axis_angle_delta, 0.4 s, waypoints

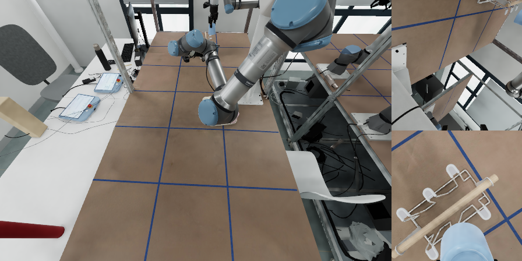R 277 -671 272, 0 0 -100, -55 -83 0, 62. L 322 26 386, -67 -65 -36, 29 -67 69, 42. Camera 377 1054 914, 3 -58 -82, -100 -4 -1

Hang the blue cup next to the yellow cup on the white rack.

right position: 0.0 0.0 0.0; gripper: 4.0
left position: -6.4 11.9 -12.6; rotation: 0.50 -0.51 -0.70 28.8; gripper: 4.2
